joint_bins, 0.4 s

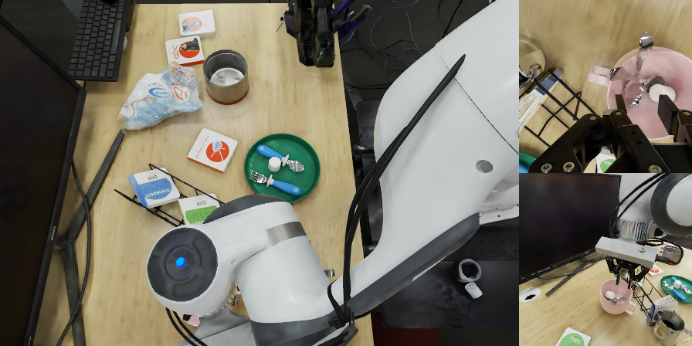R joints 20 14 3 -121 1 137 94, 530 231 151, 1 3 -100, 95 31 2, 37. Camera 454 275 851, 0 -37 -93, -100 1 0

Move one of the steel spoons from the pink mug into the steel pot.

129 134 130 132 127 131 123 107
